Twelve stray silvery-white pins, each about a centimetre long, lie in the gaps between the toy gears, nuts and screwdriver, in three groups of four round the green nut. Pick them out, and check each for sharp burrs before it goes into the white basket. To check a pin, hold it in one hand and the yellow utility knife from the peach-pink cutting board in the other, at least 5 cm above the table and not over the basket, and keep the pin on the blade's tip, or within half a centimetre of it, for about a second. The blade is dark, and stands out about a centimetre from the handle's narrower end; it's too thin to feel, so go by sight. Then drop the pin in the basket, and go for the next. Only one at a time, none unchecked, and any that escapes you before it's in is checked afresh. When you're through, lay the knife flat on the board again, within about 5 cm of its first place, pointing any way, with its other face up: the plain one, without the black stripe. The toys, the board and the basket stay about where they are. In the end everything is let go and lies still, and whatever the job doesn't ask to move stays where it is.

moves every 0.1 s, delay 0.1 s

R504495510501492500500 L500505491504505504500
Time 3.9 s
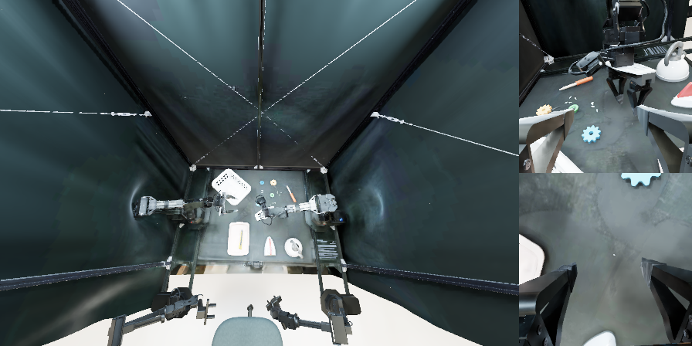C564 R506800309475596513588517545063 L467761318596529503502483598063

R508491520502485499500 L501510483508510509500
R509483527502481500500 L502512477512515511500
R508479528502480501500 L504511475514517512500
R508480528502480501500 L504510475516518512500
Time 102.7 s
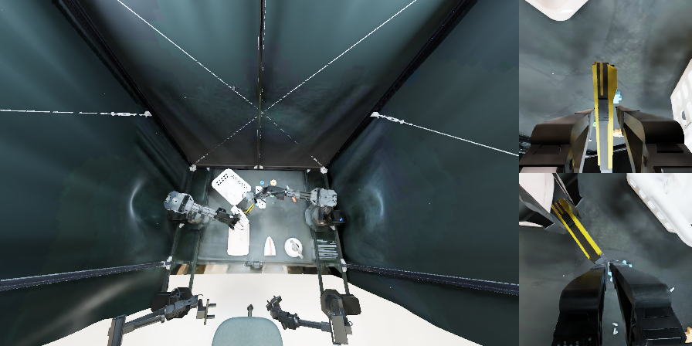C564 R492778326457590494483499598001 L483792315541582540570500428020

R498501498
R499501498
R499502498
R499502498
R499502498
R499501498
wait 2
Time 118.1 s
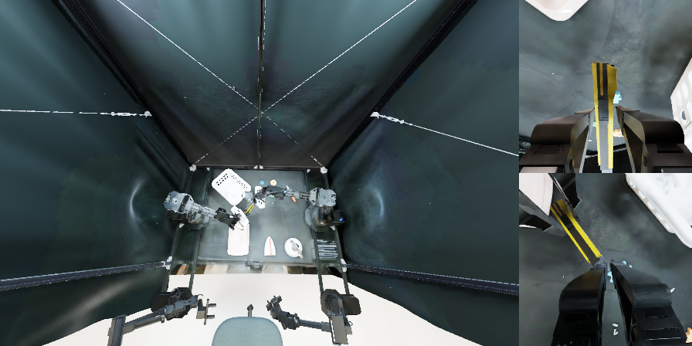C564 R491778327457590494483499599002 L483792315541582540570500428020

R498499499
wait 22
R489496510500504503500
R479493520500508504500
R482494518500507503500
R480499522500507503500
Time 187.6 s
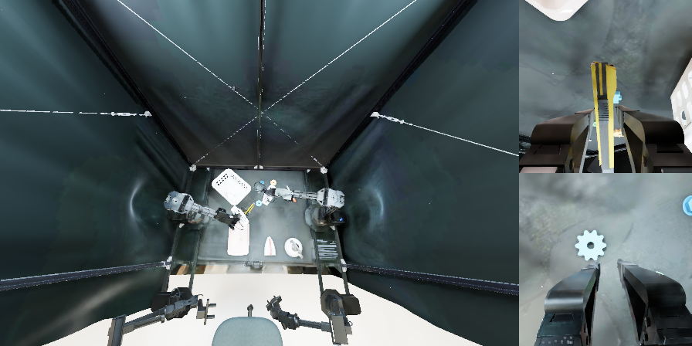C564 R510789340461591518545502589016 L483792315541582540570500428020

R525514493500503497500
R526516492500504497500
R531518490500504497500
R536520489499505496500
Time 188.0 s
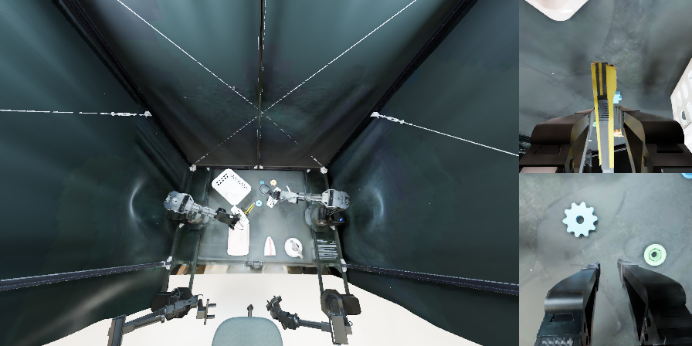C564 R520794337465592519551502586016 L483792315541582540570500428020

R526515493500503496500
R526518493500503496500
R527522492499504496500
R528523492499504496500
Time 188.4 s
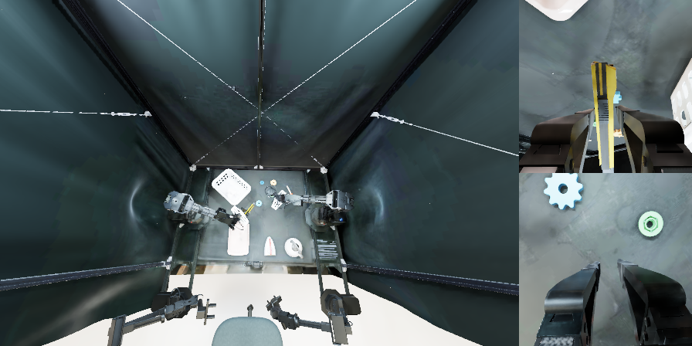C564 R530798334468593520556501583016 L483792315541582540570500428020

R522519494500503497500
R514519498
R508520502501501499500
R506521503
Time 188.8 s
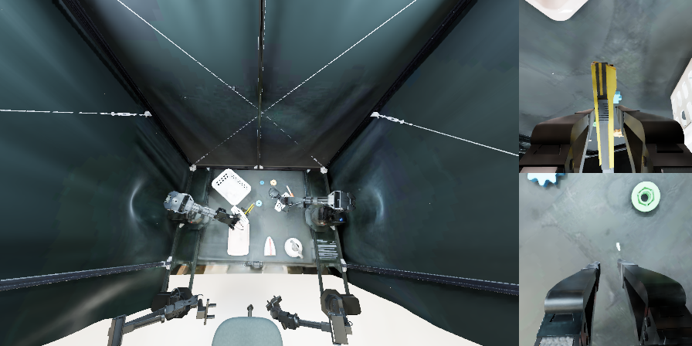C564 R536803332470593521559501580016 L483792315541582540570500428020

R507521503501501498500
R507519503
R506517503501501498500
R506517504
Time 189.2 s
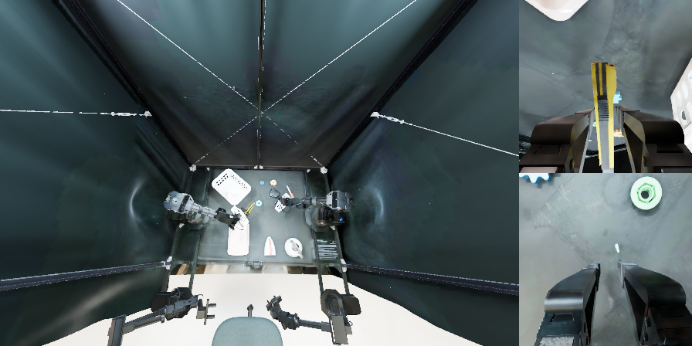C564 R537807333468592522560502580016 L483792315541582540570500428020

R506517503
R507517503501501497500
R507514502501501497500
R506512501500500497500
